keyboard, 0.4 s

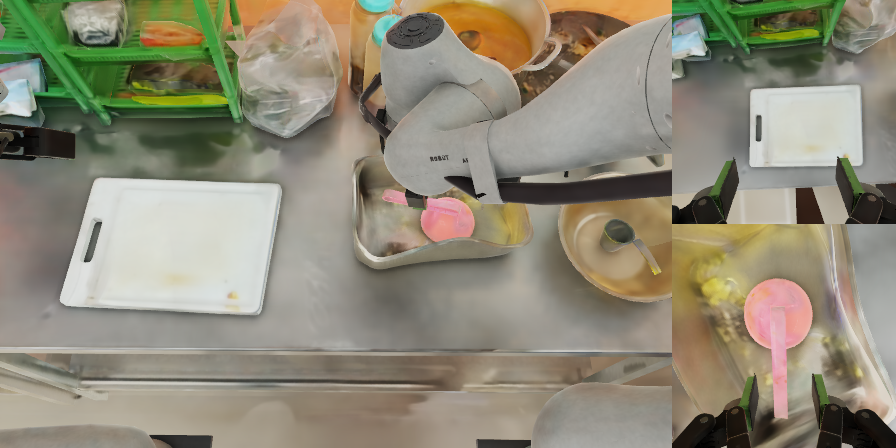R 129 821 456, 15 99 -7, -25 -4 -97, 52. L -360 523 353, 0 87 49, 100 3 -5, 87. Camera 924, -2 90 43, 100 2 0

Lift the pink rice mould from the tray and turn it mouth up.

R> r1
